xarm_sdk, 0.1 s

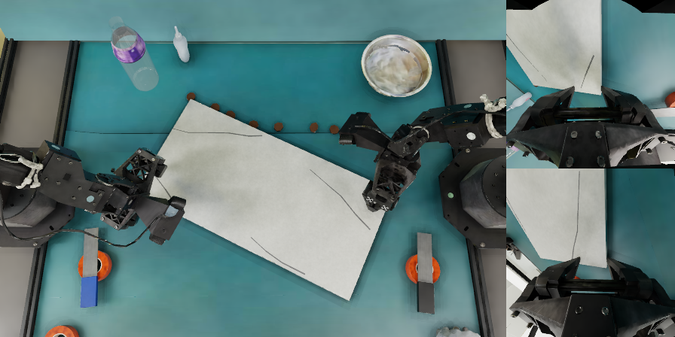R 8 -242 31, -30 12 -95, 80 -52 -31, 61. L 25 222 33, 30 -11 -95, -81 50 -32, 61. Camera -172 3 792, 29 1 -96, 0 -100 -1
right.set_servo_cartesian([8.4, -242.0, 31.1, -161.8, 3.5, 58.2])
right.set_gripper_position(850)
left.set_servo_cartesian([25.0, 221.7, 32.8, -161.5, 3.4, -120.4])
left.set_gripper_position(850)

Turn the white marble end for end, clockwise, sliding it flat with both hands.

right.set_servo_cartesian([-19.6, -240.3, 29.9, -161.3, 5.3, 55.7])
left.set_servo_cartesian([49.6, 223.1, 30.5, -161.4, 5.5, -123.5])
